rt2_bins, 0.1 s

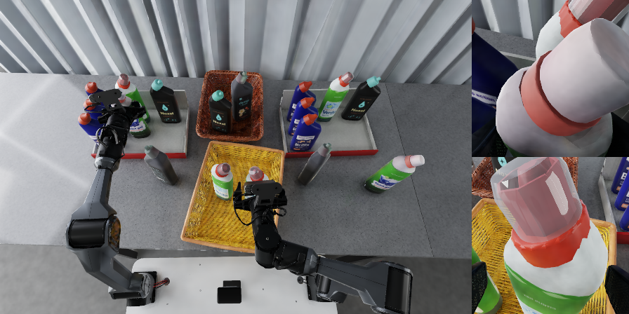R 260 -78 187, 86 5 -51, 6 -100 -1, 91. L 549 351 189, 83 22 -51, 27 -96 1, 66. Camera -4 -8 926, 44 -1 -90, -2 -100 1

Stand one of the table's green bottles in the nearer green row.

0 128 128 128 128 128 128 20 127 129 122 128 133 130 23
